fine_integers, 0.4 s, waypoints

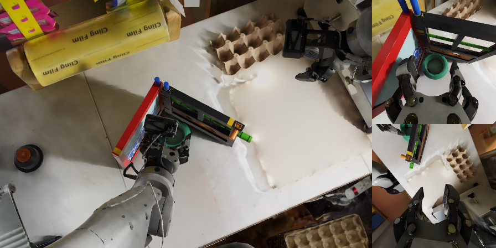R 452 -366 286, 27 39 -88, 84 -54 1, 49. L 472 -73 115, 70 -47 -53, -57 -82 -2, 79. Camera 200 2 1063, 28 -12 -95, -39 -92 0
45191,-36621,28581,-24939,-13715,-6397,4909,47165,-7272,11545,24112,-7724,13521,7916

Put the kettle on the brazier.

45214,-36604,28605,-24940,-13701,-6411,5001,47155,-6182,20802,24274,-7316,13578,7980
